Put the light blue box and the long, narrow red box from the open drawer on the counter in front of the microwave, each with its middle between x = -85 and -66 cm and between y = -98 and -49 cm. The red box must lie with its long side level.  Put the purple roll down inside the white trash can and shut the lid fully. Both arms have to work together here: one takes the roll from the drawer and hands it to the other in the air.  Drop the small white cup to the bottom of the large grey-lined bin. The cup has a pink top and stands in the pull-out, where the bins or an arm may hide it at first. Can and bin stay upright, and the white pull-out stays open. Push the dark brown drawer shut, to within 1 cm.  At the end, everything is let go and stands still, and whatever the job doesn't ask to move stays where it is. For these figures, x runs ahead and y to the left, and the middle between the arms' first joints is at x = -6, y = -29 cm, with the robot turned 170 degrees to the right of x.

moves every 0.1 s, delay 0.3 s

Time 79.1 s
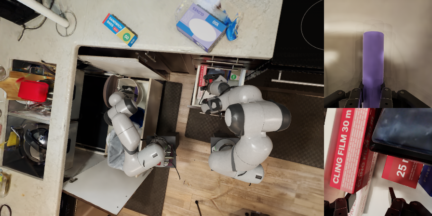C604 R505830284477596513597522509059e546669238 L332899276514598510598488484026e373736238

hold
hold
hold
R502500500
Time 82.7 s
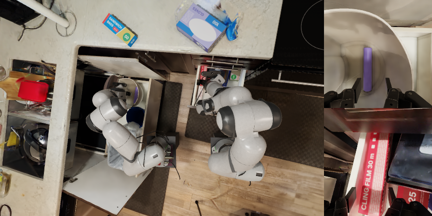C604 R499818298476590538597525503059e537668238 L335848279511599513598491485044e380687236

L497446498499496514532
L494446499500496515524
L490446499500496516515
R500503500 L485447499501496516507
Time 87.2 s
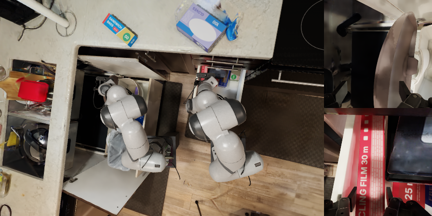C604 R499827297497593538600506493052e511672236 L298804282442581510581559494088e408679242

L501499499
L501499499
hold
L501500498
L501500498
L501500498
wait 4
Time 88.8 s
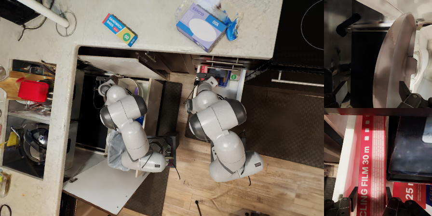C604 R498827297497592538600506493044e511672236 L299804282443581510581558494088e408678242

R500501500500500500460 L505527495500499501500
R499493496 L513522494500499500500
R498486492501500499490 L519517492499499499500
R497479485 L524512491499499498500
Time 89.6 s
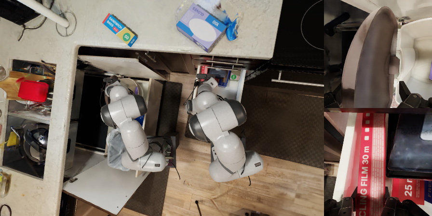C604 R498826295497593538600505494044e511670234 L308815280446584509583555493088e408681243

R493471464493503503490 L520508492500498497500
R494468462490503504490 L521510492500498497500
R495471470491503504490 L516509493
R497463473489502504490 L518513494500498498500
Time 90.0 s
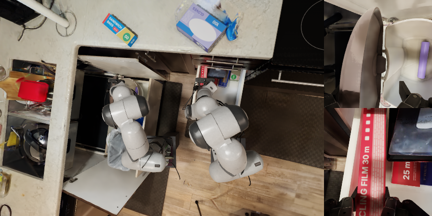C604 R497819285496594535600506494044e512662227 L318818279450586509586551492088e410679242

R499458474486501505490 L519516493500498497500
R499453473483501505490 L521520493500498497500
R500448472482501505490 L521523493500498497500
R498447469485501504490 L517525493500498497500
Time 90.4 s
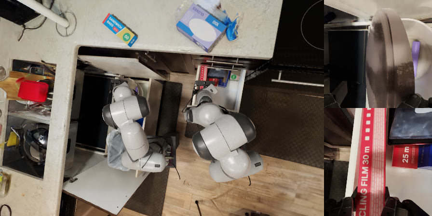C604 R496813276494597523599508492044e517653218 L325822278453588509587548491088e411679242

R495449465487500503490 L513527492500498497500
R495460468491500502490 L505523493
R494462466491501501490 L503526493499498498500
R494463465491503501490 L503529493
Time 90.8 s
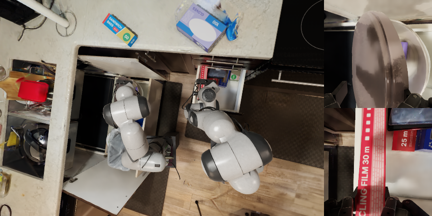C604 R495801268490599506599511490044e525644203 L334827278457590509589544491088e411679243

R494467471492503501490 L501527494499498499500
R494462473496501500490 L501529495500498499500
R494457474500498500490 L500530496
R494455474502497499490 L500530497500498499500
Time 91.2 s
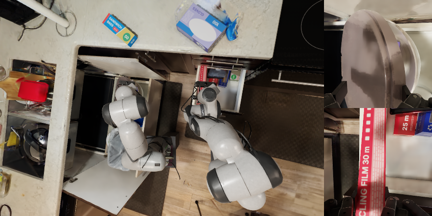C604 R494793259488599497599511490044e529639190 L339832276460591508591541490088e409681243

R493450473504495499490 L500529497
R493447473506493499490 L502527498
R494445473507493499490e524511408 L503526498500497500500
R496455478506495499490e520513423 L500523498
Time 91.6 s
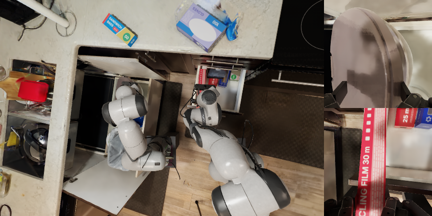C604 R493783253488599496599511494044e533638175 L342837275462592508592539490088e407683244

R498454481506496499490 L502519497
R498452485506496499490 L504516496
R497448486506496500490 L508514495
R498456489505497500490 L506512494
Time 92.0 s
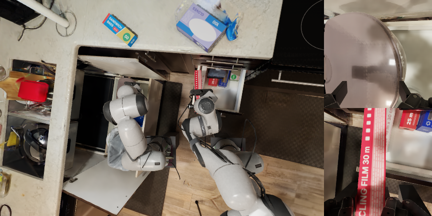C604 R491772247489599500599511503044e538639157 L346840275463593508592538490088e407685245

R496454491504497500490 L507505492
R494452493504497500490 L507498490499498502500
R491447495503496500490 L508492489499497501500
R491454496502497501490 L505491489499497501500
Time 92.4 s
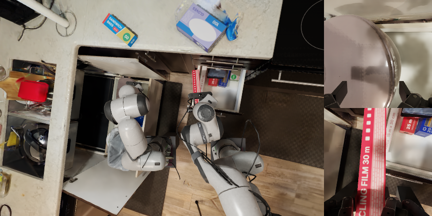C604 R491759244489599505599511508044e543645141 L350842276464593509592537490088e409686246

R490451497502497501490 L496490484497495500500
R490450497502497501490 L488491479496494498500
R490445497502496501490 L482492474494492496500
R491452497502497501490 L484495476494493496500
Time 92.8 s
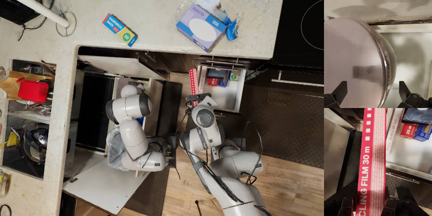C604 R489747243489599508599510512044e546649133 L353839276463593510592537490088e411684245

R491451498502496501490 L481498475494493495500
R491449498502496501490 L480501473494493494500
R490445498502495501490 L477503470493492493500
R491452498502496501490 L479503474494494494500
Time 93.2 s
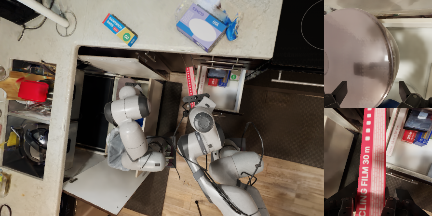C604 R487735243488599511598510516044e548652129 L349837271465594505594535494088e410681243

R491451500502495501490 L477504475494495494500
R490450501502494501490 L477506476494495493500
R489445502502494501490 L475507474493494493500
R491453501501495501490 L478506479494495494500
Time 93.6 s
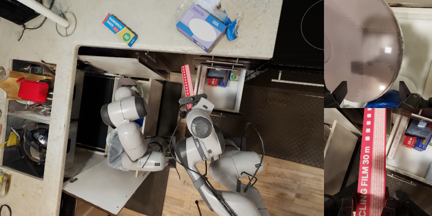C604 R484723243487598514597510520044e549654127 L344837264470595498595530498088e407679242

R490452504502494501490 L478506482495495494500
R489451507502493501490 L479507483496495494500
R486448510503493501490 L477508482495495494500
R488456510502494500490e499488517 L479507485496496495500
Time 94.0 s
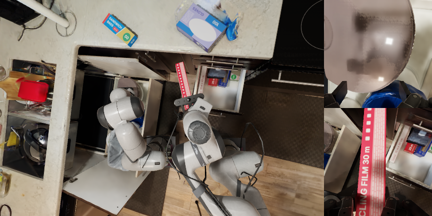C604 R481711243486598517596510526044e550654127 L339838257475597492597525502088e403678241

R486459516502494500490 L478507485496496495500
R484460523502493500490 L478509483496496495500
R482458529503492499490 L476510481495495495500
R485465526502494499490 L479509484496496496500
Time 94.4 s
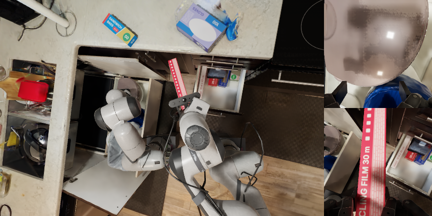C604 R478700246483596521594509532044e550652129 L335838253480597488598521506088e399678240

R484471533502494500490 L477510483496496496500
R483476540503494500490 L477512482496496496500
R481477548504494500490 L475514479495495496500
R484480542503495500490 L477513482495496497500
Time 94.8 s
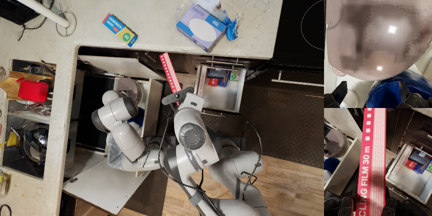C604 R474692251482596524592508539044e547649134 L331838248484598485598518511088e396678239

R484484545502496500490 L476515482495496497500
R484486548503496500490 L476515482495495497500
R484487554504496500490 L475516480495495497500
R486489546503497500490 L477515482496495497500
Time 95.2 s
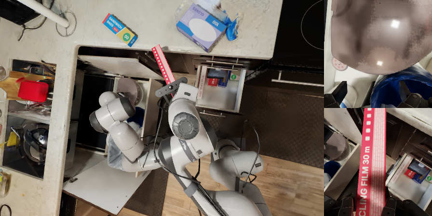C604 R469689261481595526589506544044e544644142 L327839243488598482598515515088e392679238

R486491547502497500490 L476516482496495497500
R486492550503497501490 L476517481496494497500
R485492554503497501490 L474517479496494497500
R488493547503498500490 L477516482496495498500
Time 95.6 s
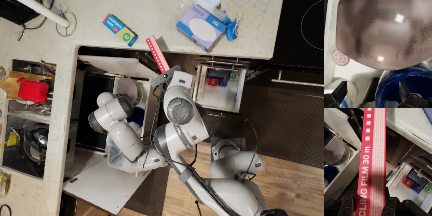C604 R465688273480594528588504548044e541641152 L323841239491597480597513519088e389681238

R487494548 L476517482496494498500
R486495550503498500490 L476518482496493497500
R485496555503498501490 L475519481496492497500
R488495547502498501490 L477518483496493498500
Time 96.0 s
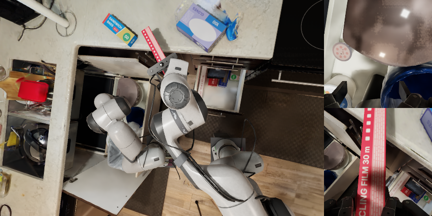C604 R462689284480593530586503550044e537638161 L319843234494597477597511524088e385683238

R488497549502498500490 L477519483496493498500
R487497551502498500490 L477521483496492498500
R485497555503498500490 L475523482496491498500
R487497548 L478521485496492499500
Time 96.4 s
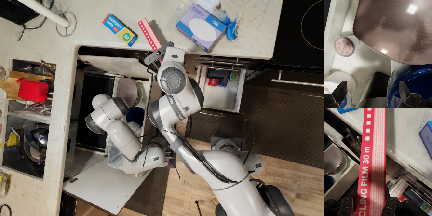C604 R458691296479593531585502552044e534638171 L315845229498597476595509529088e381686237

R487498550 L477523485496492499500
R487498552503499500490 L477525485496491499500
R486499556503499501490 L475527484496490499500
R488498546 L478524486497492499500
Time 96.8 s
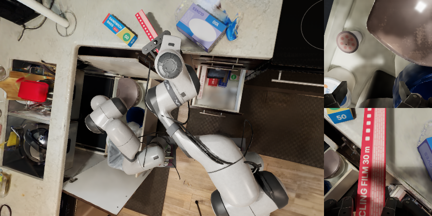C604 R455693307478592532584501554044e530638181 L311848226501597474593509536088e377690237

R489503544502499500490 L475529485497491499500
R490507543 L472533485497488499500
R492504534 L477530488497490499500
R493506527 L476533489498490499500
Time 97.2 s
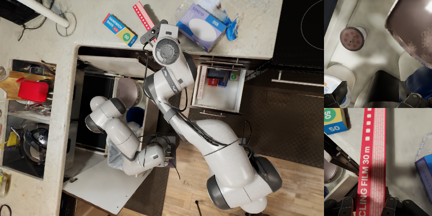C604 R452695318478592533584500555044e527640191 L306852223503596473590509542088e373695236

R495506521 L478533491498490499500
R496505517503500500490 L479533492498490499500
R497501515 L484529494499492499500
R498501512 L486528495499493499500
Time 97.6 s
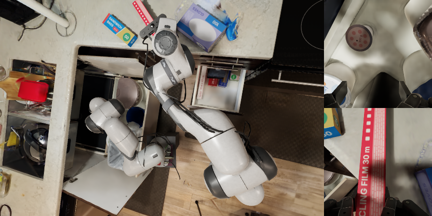C604 R451700324478592533583500555044e525641197 L300857220506596473586509551088e369701235

R498502509 L488526496499493499500
R499503508 L490525497499494498500
R499503507 L491524497500494498500
R499503507 L491524497500494499500
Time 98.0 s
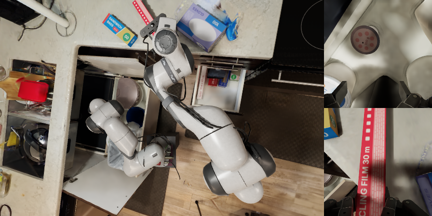C604 R450702326477591534583500556044e525642199 L297861219508596472583510556088e366707234

R499503506 L492524497500494499500
R499503506 L493524497500494499500
R499502506 L495522498500495498500
R499500506 L497520498500496498500
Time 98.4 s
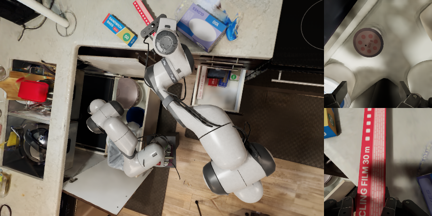C604 R450704327477591534583500556044e525642199 L294864219508596473580510559088e364710233

R500499506 L499518498500497498500
R500499506 L500516498500497498500
R500499506 L501515498500497498500
R500499505 L501515497
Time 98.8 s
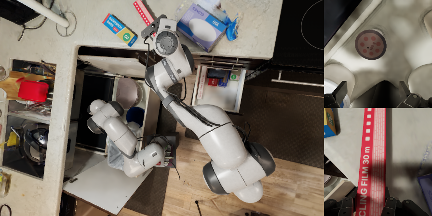C604 R450704327477591535583500556044e525642199 L293865218509596473579510560088e363712232

R499499504 L499513497
R498499502 L498510498
R498499502 L498505499
R498499501
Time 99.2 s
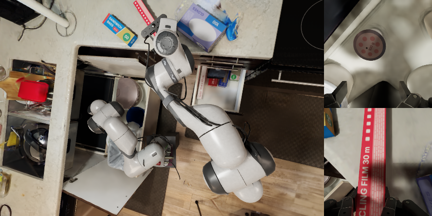C604 R450704328478591536583499556044e525642199 L293867218511596473578509562088e363714232

R498499501 L499498500
R498499501 L500496500
R499499501 L501496499
L502497499
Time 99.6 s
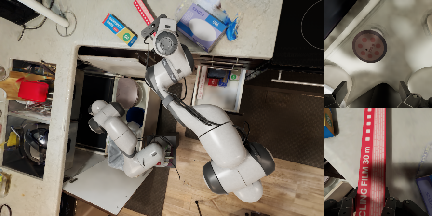C604 R450704328478591536583498556044e524642199 L293870218511596473578508562088e362717232

L502497500
L502497500
L502497500
L502497500
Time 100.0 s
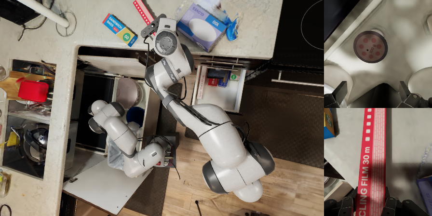C604 R450704328478591536583498556044e524642200 L292870218511596473578508563088e362717232

L502497500
L502498500
L502498500
L502498499
L502498499
L502498499
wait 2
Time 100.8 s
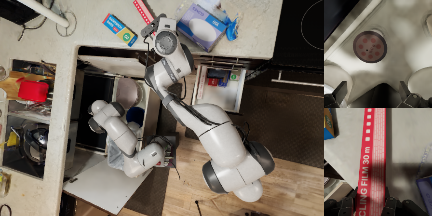C604 R450704328478591536583499555044e524642200 L293869218511596473578508562088e362716232

hold
hold
hold
R500500499499500500519 L493510503501497501500
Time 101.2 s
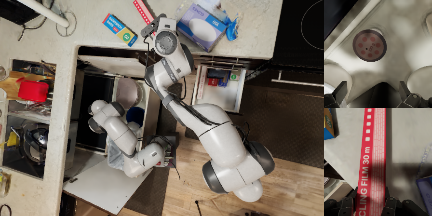C604 R450704328478591536583499555044e524642200 L293869218512596473578508563088e362716232

R500500499499500500519 L488519507502493501500
R500500499499500500519 L480528512504490502500
R501501499499500500512 L473538516506487502500
R502493496 L471547517507486502500
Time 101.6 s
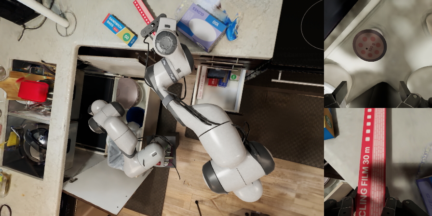C604 R450704328477590536583499555050e524642200 L293869218512596473576509564088e362717231

R503482494 L472553516508485502500
R504468490 L479552512507489501500
R505459485 L487549508506493501500
R505462484499501500500 L492541506504496500500
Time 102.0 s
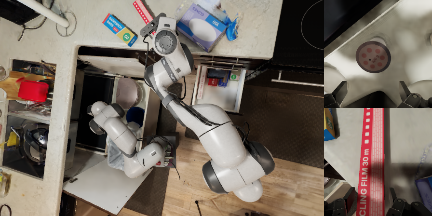C604 R450702328478591536583499555062e524642199 L288874221512597478568508573088e359722229

R502475473497504499500 L496536506503498500500
R498489462495507499500 L497533506503499500500e492530481
R495498454494508498500 L498531505503499500500e492528481
R495509450494508497460 L497526503
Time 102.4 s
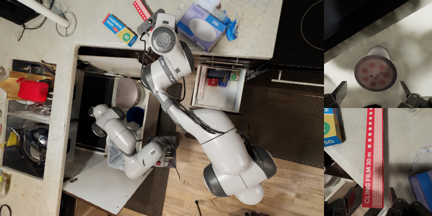C604 R451690324479591535584499554062e525641196 L285885221513598482562507578088e356733223

R498517449494508497460 L494520502
R500524448495508497460 L493516502
R503521461496506497460 L494513503
R505524462497506498461 L495513503
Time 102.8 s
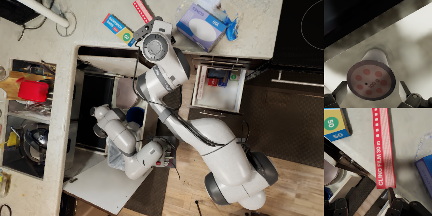C604 R449689314482593531588501548054e526640191 L286889222514598483562505579088e355736221

R505528462497506498470 L496513502
R505533458496506499481 L496512501e493508487
R503527466498504499490 L496509501e493505488
R503529466498504500500 L497505501501500501460
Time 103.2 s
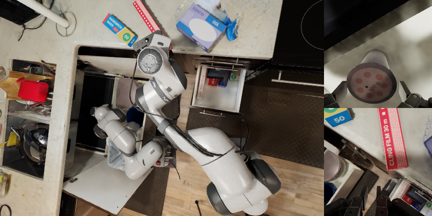C604 R449695302486595527591502541009e528639185 L285891222514598484561505579088e354738220

R502532466499504501500 L497500501501500500460
R502537463498505502500 L500498501500500500460
R501530470499503502500 L502498502499500500460
R502532470499503502500 L503499501499500500460
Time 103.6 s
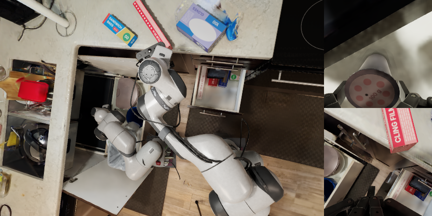C604 R449702294489596524593502537000e529638180 L284893222513598485561504579082e353740217

R502534469499504503500 L503499500499500500460
R502539465498504503500 L502498499
R502532471499503503500 L502498499e496495497
R503533472499503503500 L502498499e496495496
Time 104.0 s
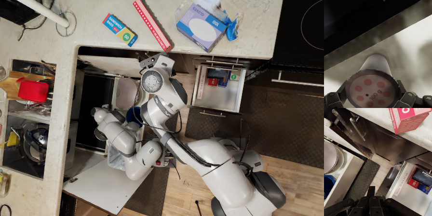C604 R450711285490597521594502533000e531638175 L284893223513598485561504579079e352740217

R504535471499503503500 L502498499
R504540468498504503500 L502499498
R503532474499503502500 L502499498
R504534474499503502500 L502499499
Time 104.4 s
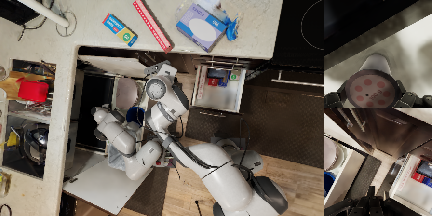C604 R451720278490598519595504530000e532637172 L284893223512598483562506578079e352740216

R505536473500503503500 L502498499
R506542470499503503500 L502498499
R506533475500503503500 L502499499
R507534475500503503500
